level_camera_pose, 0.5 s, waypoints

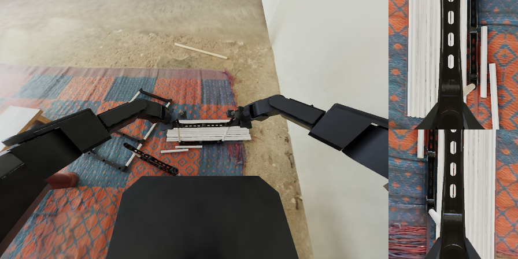R 195 543 346, -45 88 18, -2 -21 98, 18. L -89 546 339, 43 88 19, 3 20 -98, 18. Base. Camera 771, 0 87 49, 100 0 0
R549636336455588518498479598018 L478636335543588519503520402018 B500500500

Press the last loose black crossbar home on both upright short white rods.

R548639334456590503498495600000 L476640332541591505502504400000
